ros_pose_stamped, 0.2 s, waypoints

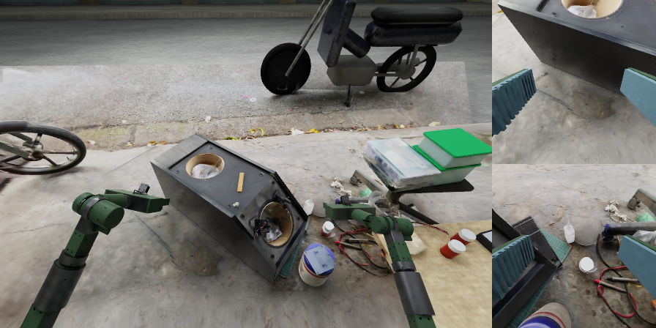R 678 -391 306, 74 2 -68, 2 -100 -1, 86. L 620 324 434, 63 -16 -76, -25 -97 0, 86. Base. Camera 140 -3 1059, 73 -1 -69, -1 -100 0
right_pose: {position: {x: 0.6783, y: -0.3911, z: 0.3056}, orientation: {x: -0.915, y: -0.006, z: -0.402, w: 0.006}}
right_gripper: {position: 0.0859}
left_pose: {position: {x: 0.6201, y: 0.3239, z: 0.4337}, orientation: {x: 0.932, y: -0.118, z: 0.341, w: 0.045}}
left_gripper: {position: 0.0860}
base: {forward: 0.0000, left: 0.0000, turn_left: 0.000}

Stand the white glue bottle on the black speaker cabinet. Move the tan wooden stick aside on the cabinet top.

right_pose: {position: {x: 0.6783, y: -0.3911, z: 0.3058}, orientation: {x: -0.915, y: -0.006, z: -0.402, w: 0.006}}
left_pose: {position: {x: 0.6202, y: 0.3241, z: 0.4338}, orientation: {x: 0.931, y: -0.117, z: 0.342, w: 0.045}}
base: {forward: 0.0101, left: 0.0011, turn_left: -0.003}
